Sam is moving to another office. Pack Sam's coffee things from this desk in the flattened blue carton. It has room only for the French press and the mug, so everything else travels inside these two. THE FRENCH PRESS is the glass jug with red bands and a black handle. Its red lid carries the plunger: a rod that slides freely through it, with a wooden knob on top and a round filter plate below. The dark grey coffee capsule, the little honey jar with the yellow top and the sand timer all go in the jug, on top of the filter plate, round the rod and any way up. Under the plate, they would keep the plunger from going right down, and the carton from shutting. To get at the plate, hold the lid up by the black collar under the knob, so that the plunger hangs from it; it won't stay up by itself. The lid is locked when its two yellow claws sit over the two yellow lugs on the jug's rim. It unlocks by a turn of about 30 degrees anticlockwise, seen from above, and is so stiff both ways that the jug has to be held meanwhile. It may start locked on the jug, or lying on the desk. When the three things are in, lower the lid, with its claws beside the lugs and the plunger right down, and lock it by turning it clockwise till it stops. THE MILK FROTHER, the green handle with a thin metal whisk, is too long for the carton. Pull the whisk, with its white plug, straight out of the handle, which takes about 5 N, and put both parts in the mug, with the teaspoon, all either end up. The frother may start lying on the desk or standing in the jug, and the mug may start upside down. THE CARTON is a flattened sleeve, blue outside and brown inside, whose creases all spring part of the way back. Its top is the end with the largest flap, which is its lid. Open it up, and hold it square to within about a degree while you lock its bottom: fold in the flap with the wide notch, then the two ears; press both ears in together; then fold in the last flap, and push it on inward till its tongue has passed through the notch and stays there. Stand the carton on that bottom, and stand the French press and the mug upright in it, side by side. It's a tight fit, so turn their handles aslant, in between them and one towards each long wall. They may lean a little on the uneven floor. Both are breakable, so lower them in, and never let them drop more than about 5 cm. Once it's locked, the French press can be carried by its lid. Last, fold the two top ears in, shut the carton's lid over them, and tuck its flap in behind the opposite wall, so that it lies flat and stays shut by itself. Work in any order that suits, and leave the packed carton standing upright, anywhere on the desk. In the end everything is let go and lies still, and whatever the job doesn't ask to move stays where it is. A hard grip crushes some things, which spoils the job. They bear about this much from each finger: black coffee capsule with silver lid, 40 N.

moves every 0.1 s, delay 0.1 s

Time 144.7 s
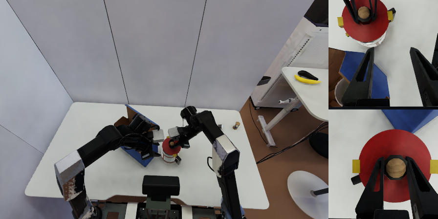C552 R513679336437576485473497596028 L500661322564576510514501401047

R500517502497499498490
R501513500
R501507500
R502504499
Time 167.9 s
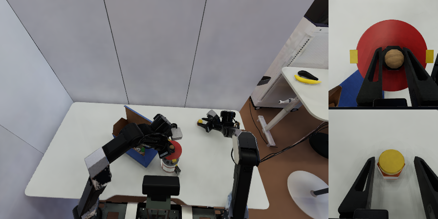C552 R566706391437550559569500573049 L516663324559580513521500402028

R497500500500500500482
R497500500500500500482
R498500499500500500482
R499502499499500499482
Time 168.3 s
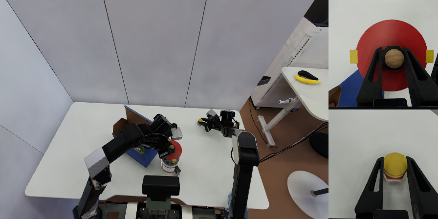C552 R565706392437549560568499573029 L516663324559580513521500402028

R499502499499500500491
R500502499499500500491
R500501499499500500491
hold
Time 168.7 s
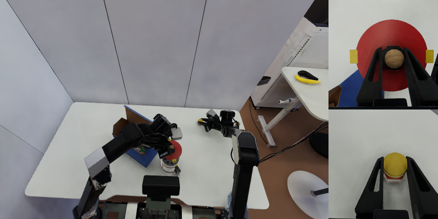C552 R565706392437549560569499573029 L516663324559580513521500402028

hold
hold
R495488487
R490474474500500499490
R487471466502500499490
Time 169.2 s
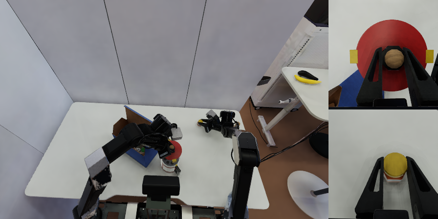C552 R564705389437551559569501572029 L516663324559580513521500402028

R485468467505500500490
R486470468506500500490
R485472468506500500490
R485473468506500500490
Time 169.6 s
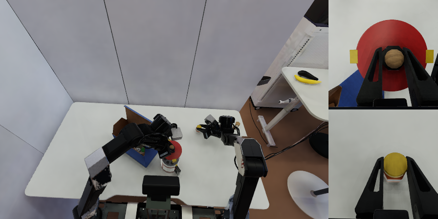C552 R559700375438552559570502572029 L516663324559580513521500402028

R484474468506499500490
R483475468505499500490
R483475468505499500490
R482475468505499500490
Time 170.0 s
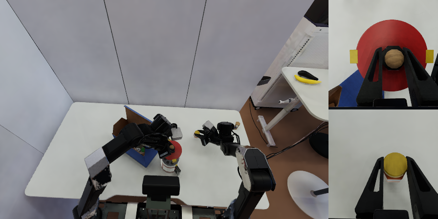C552 R553696363439553559570501571029 L516663324559580513521500402028

R482475468505499501490
R481476467506498502490
R482477467506498501490
R483477466505498501490
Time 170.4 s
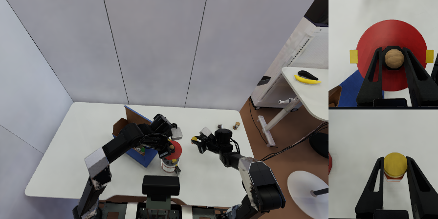C552 R546692351439552560570500571029 L516663324559580513521500402028

R483476465504498502490
R484477465504498502490
R484477464505498501490
R485477463505498501490
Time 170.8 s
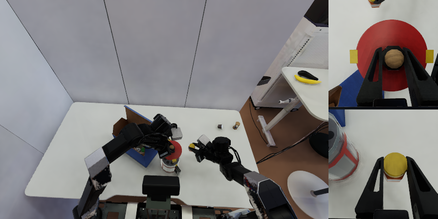C552 R541687338440552560571500571029 L516663324559580513521500402028

R484476463504498502490
R483477463504497502490
R480478463504496502490
R480480465504496503490
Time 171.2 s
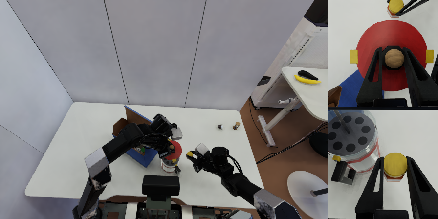C552 R536683325441553561571499570029 L516663324559580513521500402028

R484483476504496503490
R486486480503495503490
R487488483502497502490
R487489484501498502490
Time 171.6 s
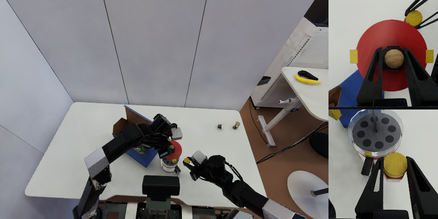C552 R531681317439552560570499572029 L516663324559579513521500402028

R488489486502497503490
R490489488502497503490
R492491491502498502490
R493491492
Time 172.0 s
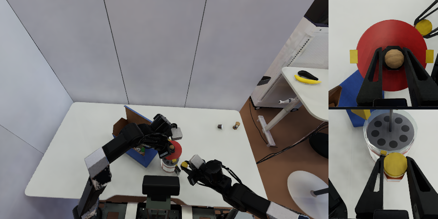C552 R528679312438552559568499573029 L516663324559579513521500402028

R493491493501499503490
R493491493501499503490
R494491494502499502490
R495492496502499502490
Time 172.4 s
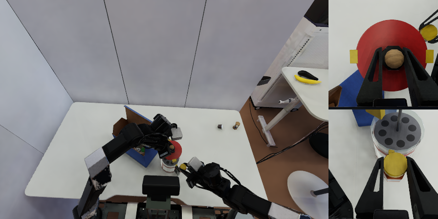C552 R526679310438552558568499573029 L516663324559579513521500402028

R496492499501499503490
R498492500501500503490
R499493501
R499493501
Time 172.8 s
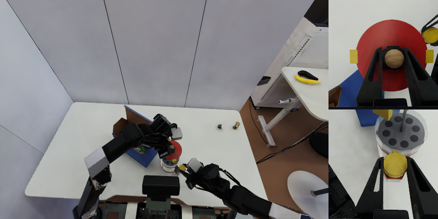C552 R525679309437552558567500574029 L516663324559579513521500402028

R499493502
R499494501
R499496501
R500498501
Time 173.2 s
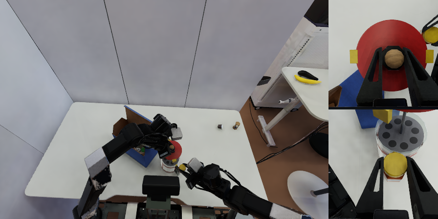C552 R525678309437551558568500574029 L516663324559579513521500402028

hold
hold
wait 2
R490501508
R480502516
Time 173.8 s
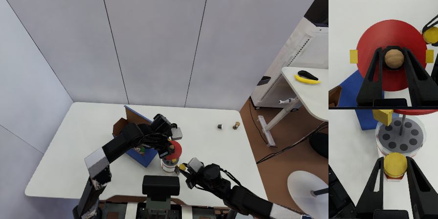C552 R524677309436550559568500574029 L516663324559579513521500402028

R476505520
R479510519
R484509515
R487510513
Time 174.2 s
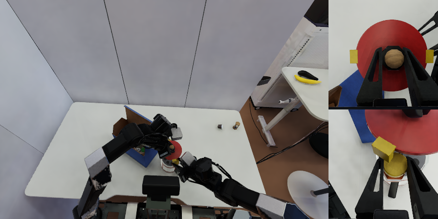C552 R517676316435549559568501574029 L516663324559579513521500402028

R488509511
R492508508
R496510504
R498510503
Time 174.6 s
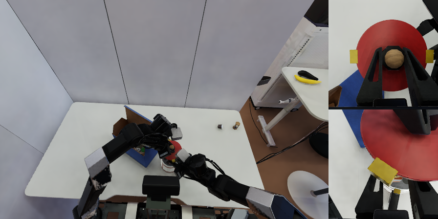C552 R513678319436549559568501574029 L516663324559579513521500402028

R499510502
R500511501
R500511501
R501512501
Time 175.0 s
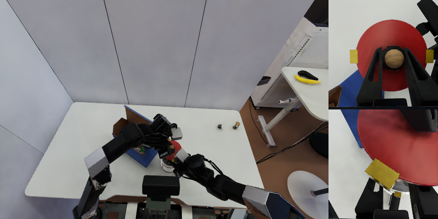C552 R513680319436549559568501574029 L516663324559579513521500402028

R501509501
R501506500
R500503501
R500503501
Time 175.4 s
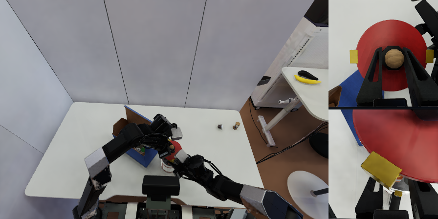C552 R513682319436549559568501574029 L516663324559579513521500402028

R500503501
R500503501
R500502500
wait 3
R500501500500500500514
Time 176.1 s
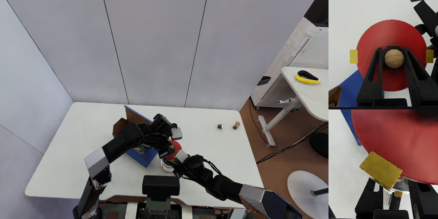C552 R513683319436550558568500574029 L516663324559579513521500402028

R500501500500500500510
R500500500500500500506
hold
hold
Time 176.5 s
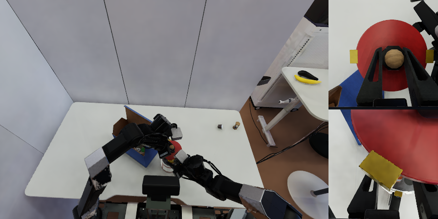C552 R513683319436550558568500574039 L516663324559579513521500402028

hold
R511498491
R521495483
R528492476
R530488475
R527490477
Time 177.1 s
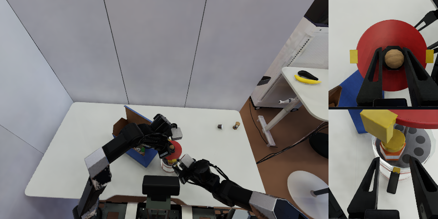C552 R520683313437552558568500573039 L516663324559579513521500402028

R525494497502504502512
R526500515501508502512
R529505526500512501506
R523504521501510500500
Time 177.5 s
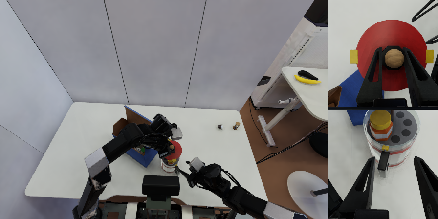C552 R528683311438550560570500571050 L516663324559579513521500402028

R523505522501510500500
R525507525500511500500
R530510529499514500500
R522508521499510500500
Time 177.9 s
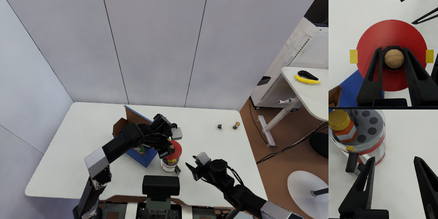C552 R537684319446549568579500562050 L516663324559579513521500402028

R523508521499510500500
R526509524500511500500
R530511528500513499500
R522510520499510499500
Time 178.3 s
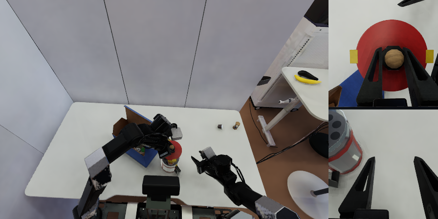C552 R547687329457549576587500549050 L516663324559579513521500402028

R522510520498510500500
R525510524499511500500
R530511528499513500500
R522510519498509500500
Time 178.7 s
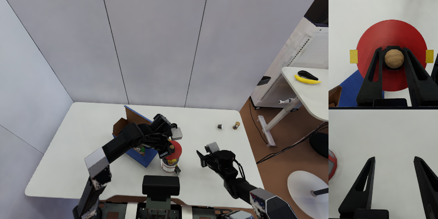C552 R555689336466549581592500539050 L516663324559579513521500402028

R522511519498509500500
R525510524499511500500
R529511528499513500500
R521510520499509500500
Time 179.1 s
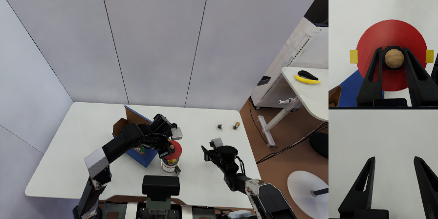C552 R565693344478549584597500525050 L516663324559579513521500402028

R522511519499509500500
R526510523499511500500
R529511527499513500500
R521510520499509500500
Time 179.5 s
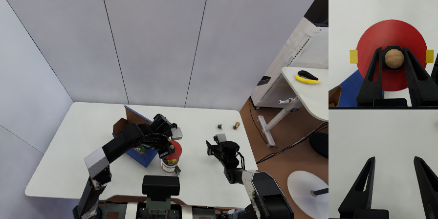C552 R574695352490549586599499512050 L516663324559579513521500402028

R521511519498509501500
R525511523499511501500
R528510526499511500500
R521511519498508500500
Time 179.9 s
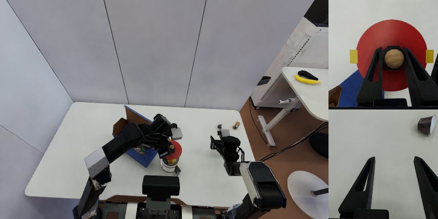C552 R583698360500549587600500500050 L516663324559579513521500402028

R518510516499508500500
R516509514499507501500
R514507514499506501500
R513506511500506500500
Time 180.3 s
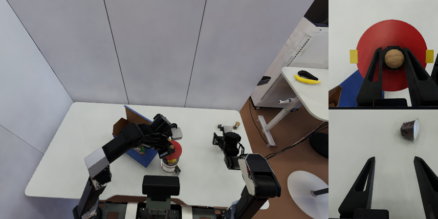C552 R589700366508550586600500490050 L516663324559579513521500402028

R510505509500505500500
R508505507499503501500
R507503507500503501500
R507503506500503500500
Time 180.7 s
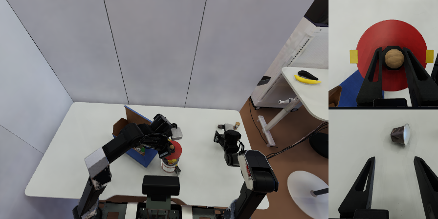C552 R593701369513550586599500485050 L516663324559579513521500402028

R506503505499503500500
R506502506
R505502504
R503502501
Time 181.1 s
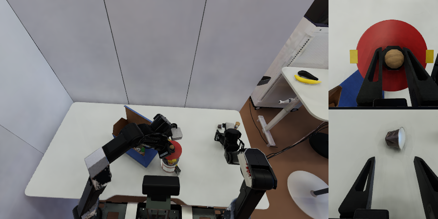C552 R595702371516550585598500482050 L516663324559579513521500402028

R501502500
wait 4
R501506512500507501500 L500500500500500500504
R502510521501511501500
R496513518500507500500
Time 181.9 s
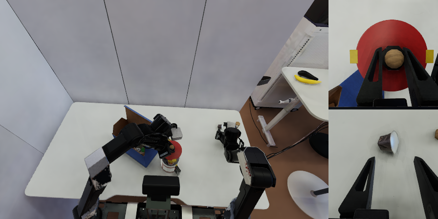C552 R598702374522549584597501474050 L516663324559579513521500402028

R495515515498502500500
R498512515499501500500
R500510514
R500511511
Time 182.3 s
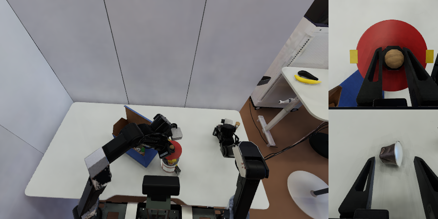C552 R598706380526549583595501470050 L516663324559579513521500402028

R500508509499501500500
R500505505
R500504504
R500504505
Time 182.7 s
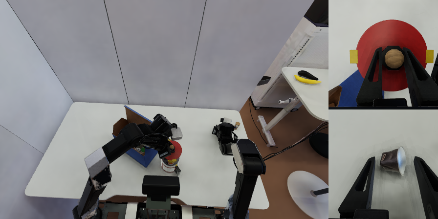C552 R598708383527550582595501469050 L516663324559579513521500402028

R501505507
R501505507
R501505504
R500503502
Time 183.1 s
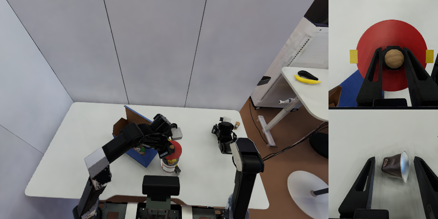C552 R599710385527550582595501469050 L516663324559579513521500402028

hold
R500500500500500500494
R500500500500500500494
R500500500500500499489
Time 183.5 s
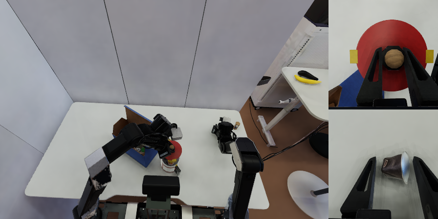C552 R599710385527550582595501469046 L516663324559579513521500402028

R500500500500500499489
R500500500500500500489
R500500500500500500492
R500500500500500500495
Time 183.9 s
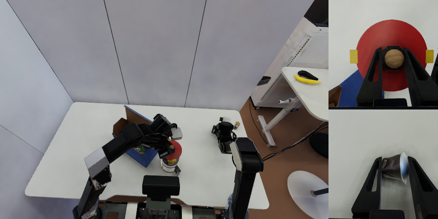C552 R599710385527550582595501469033 L516663324559579513521500402028

hold
hold
R500500500500500500506
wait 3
R494489495500495500500
R488477491500489500500
R483474486501484500500
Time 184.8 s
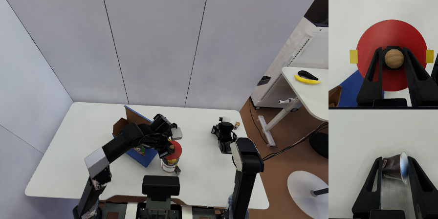C552 R597709385522551583597501474033 L516663324559579513521500402028

R481476483503482500500
R480482481502482500500
R480484481502482500500
R480483481502481500500
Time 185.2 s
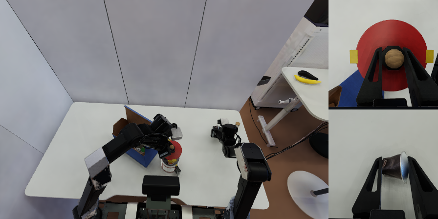C552 R587704378499551586600501500033 L516663324559579513521500402028

R480484481502481500500
R481484481501482500500
R481486481501481500500
R480485481501481500500
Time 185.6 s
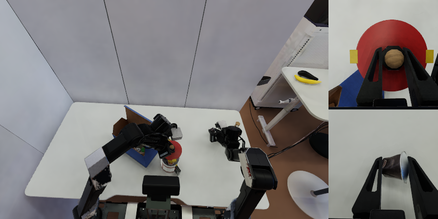C552 R578700371474551582596501529033 L516663324559579513521500402028

R481486481501482500500
R480486482501481501500
R480485483502481501500
R480486483501481500500
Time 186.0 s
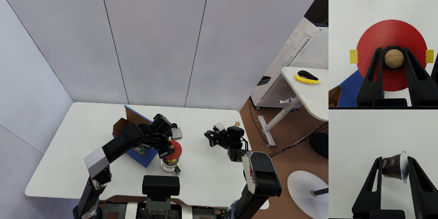C552 R568696364452551571583502555033 L516663324559579513521500402028

R479486482501481500500
R479486482501481500500
R478487482501481500500
R477487482501480500500
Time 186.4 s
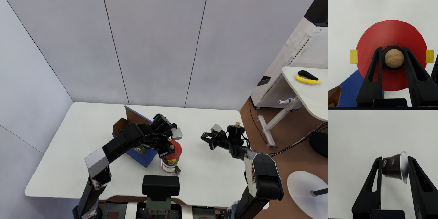C552 R560693357434551556565501576033 L516663324559579513521500402028

R475488481500480500500
R475489482500480501500
R475490482500479501500
R475492482499480500500
